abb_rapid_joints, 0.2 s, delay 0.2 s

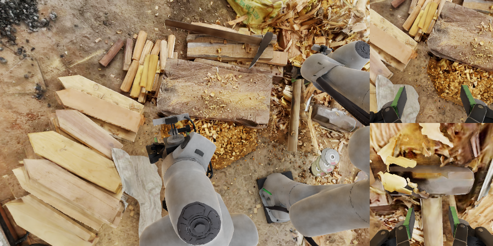R joints 5 22 -29 -131 20 148 -16, 472 -417 52, 0 1 -100, -40 -92 -1, 58. L joints 5 -62 6 -161 1 125 10, 343 251 378, 44 0 -90, 1 -100 1, 88. Camera 328 275 1031, 7 -11 -99, -23 -97 9
T_ROB_R: MoveAbsJ [4.6,21.8,-28.8,-131.4,20.2,147.9,-16.1], vmax, fine, tool0;
T_ROB_R: g_MoveTo 58.1;
T_ROB_L: MoveAbsJ [5.5,-61.8,6.4,-161.2,1.5,124.6,9.6], vmax, fine, tool0;
T_ROB_L: g_MoveTo 87.6;

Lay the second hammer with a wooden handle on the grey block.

T_ROB_R: MoveAbsJ [3.2,23.9,-27.0,-131.0,22.4,150.1,-17.7], vmax, fine, tool0;
T_ROB_R: g_MoveTo 57.7;
